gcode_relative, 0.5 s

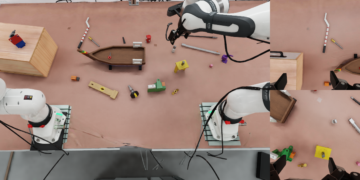R 361 -245 286, 0 3 -100, 45 -89 -3, 88. L 573 495 431, 5 2 -100, -8 -100 -3, 89. Camera -225 8 1027, 37 -1 -93, -2 -100 0

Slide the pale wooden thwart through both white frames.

T1 G91 G1 X-31.7 Y43.7 Z-21.9 A-0.3 B-0.4 C3.7 S88.3
